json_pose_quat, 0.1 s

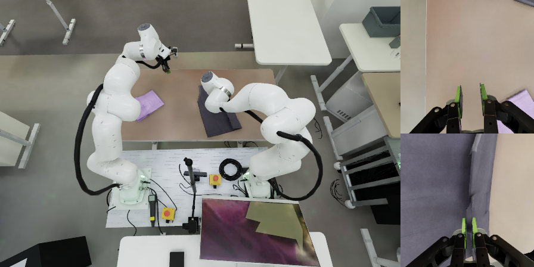R 445 -196 68, 8 -35 -93, 20 -91 36, 11. L 689 173 149, 4 -21 -98, -98 -18 -1, 31. Camera -240 -25 1150, 41 -1 -91, -3 -100 0
{"right": {"position": [0.445, -0.196, 0.068], "rotation": [0.184, 0.977, 0.107, 0.023], "gripper": 0.011}, "left": {"position": [0.689, 0.173, 0.149], "rotation": [0.066, 0.762, -0.638, 0.084], "gripper": 0.031}}

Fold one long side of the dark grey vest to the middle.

{"right": {"position": [0.443, -0.192, 0.056], "rotation": [0.186, 0.977, 0.103, 0.021], "gripper": 0.000}}
